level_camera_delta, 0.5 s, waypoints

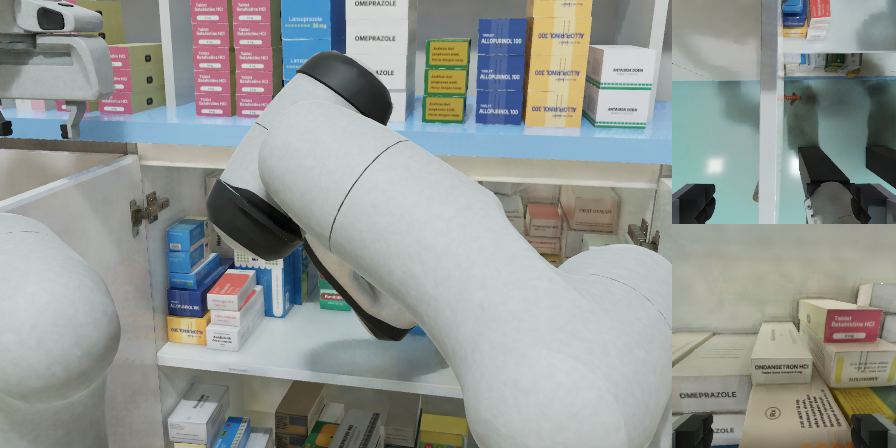R 139 359 1151, 27 31 91, 96 -1 -28, 78. L -363 127 811, 0 100 -1, 98 0 -21, 78. Camera 563, 0 29 96, 100 0 0

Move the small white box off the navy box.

R517504589508499499500 L500500500500500500500
